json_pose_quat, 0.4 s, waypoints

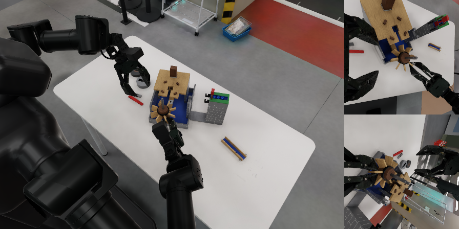R 420 -105 112, 59 71 -39, 81 -48 34, 6. L 439 46 166, 4 -50 -86, -100 -6 -1, 71. Camera 17 -490 976, 42 37 -83, 65 -76 -1
{"right": {"position": [0.420, -0.105, 0.112], "rotation": [0.135, -0.674, -0.492, -0.534], "gripper": 0.006}, "left": {"position": [0.439, 0.046, 0.166], "rotation": [0.176, 0.702, -0.663, 0.192], "gripper": 0.071}}

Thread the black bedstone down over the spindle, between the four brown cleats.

{"right": {"position": [0.452, -0.096, 0.092], "rotation": [0.135, -0.675, -0.490, -0.535], "gripper": 0.000}, "left": {"position": [0.464, 0.090, 0.146], "rotation": [0.163, 0.750, -0.608, 0.203]}}
